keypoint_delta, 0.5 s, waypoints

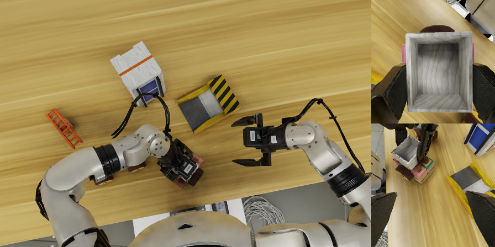R 119 723 99, -72 69 0, 0 -1 100, 79. L -5 806 47, 39 88 -29, -61 1 -80, 52. Camera 894, 0 98 20, 100 0 0

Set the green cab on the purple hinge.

R500500500500500496500500505 L502468495528499537477500473
